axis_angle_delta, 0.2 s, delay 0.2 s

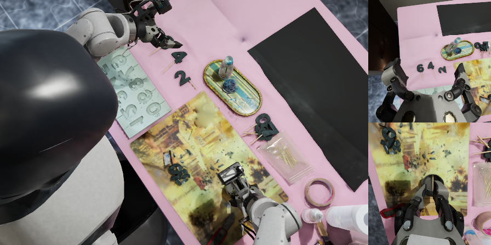R 347 -240 66, 3 53 -85, 100 -8 -1, 15. L 462 238 221, 81 -14 -57, -16 -99 1, 121. Camera 170 -217 1206, 15 20 -97, 80 -60 0

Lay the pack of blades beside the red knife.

right position: -0.1 0.9 2.5; rotation: 0.41 -0.91 0.02 0.7; gripper: 1.6
